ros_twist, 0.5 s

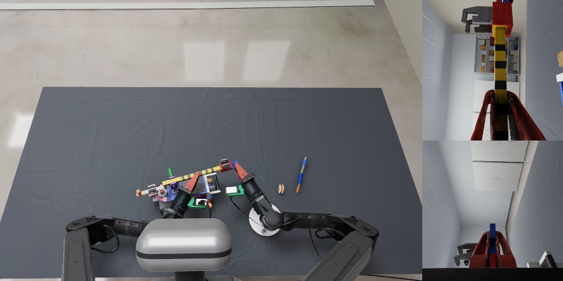R 452 -154 221, 88 47 -1, 0 -3 -100, 8. L 413 -3 225, 87 -50 0, -1 -3 -100, 12. Camera 65 -30 1208, 45 -3 -89, -3 -100 2

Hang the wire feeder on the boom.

right_twist: {linear: {x: -0.002, y: 0.010, z: 0.000}, angular: {x: 0.00, y: 0.00, z: 0.00}}
right_gripper: {position: 0.000}
left_twist: {linear: {x: 0.000, y: 0.000, z: 0.000}, angular: {x: 0.00, y: 0.00, z: 0.00}}
left_gripper: {position: 0.000}
